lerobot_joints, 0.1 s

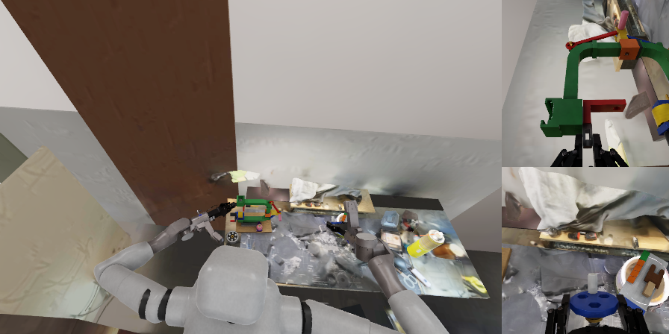R joints 39 119 -49 -124 106 27 -5, 404 -416 250, 70 9 -71, 12 -99 -1, 58. L joints -40 60 68 -101 33 -14 17, 481 75 210, 57 -82 -2, -1 2 -100, 12. Camera -102 -39 1193, 65 4 -76, 8 -100 2
{"right_j1.pos": 39.1, "right_j2.pos": 119.4, "right_j3.pos": -48.9, "right_j4.pos": -124.4, "right_j5.pos": 106.1, "right_j6.pos": 27.0, "right_j7.pos": -4.9, "right_grip.pos": 83, "left_j1.pos": -40.1, "left_j2.pos": 60.3, "left_j3.pos": 68.2, "left_j4.pos": -101.1, "left_j5.pos": 33.3, "left_j6.pos": -13.5, "left_j7.pos": 17.5, "left_grip.pos": 17}

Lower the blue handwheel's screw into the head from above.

{"right_j1.pos": 39.0, "right_j2.pos": 118.8, "right_j3.pos": -48.8, "right_j4.pos": -124.3, "right_j5.pos": 106.2, "right_j6.pos": 27.2, "right_j7.pos": -5.4, "right_grip.pos": 62, "left_j1.pos": -40.1, "left_j2.pos": 60.3, "left_j3.pos": 68.2, "left_j4.pos": -101.1, "left_j5.pos": 33.3, "left_j6.pos": -13.5, "left_j7.pos": 17.5, "left_grip.pos": 0}
